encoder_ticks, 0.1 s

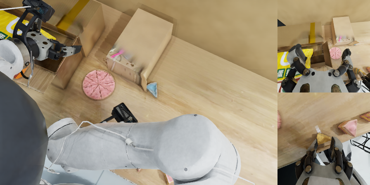R joints 7 -98 -40 -98 142 36 -66, 297 6 47, 34 -19 -92, -41 -91 4, 43. L joints 88 -59 -82 -126 63 17 -56, 465 253 215, 82 -10 -56, -12 -99 0, 120. Camera 154 -152 965, 33 18 -93, 48 -88 0
2130,931,1593,938,3661,2459,1298,43,3046,1373,1111,612,2767,2239,1415,120

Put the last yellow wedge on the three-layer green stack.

2122,930,1588,944,3654,2457,1301,32,3046,1373,1111,612,2767,2239,1415,120
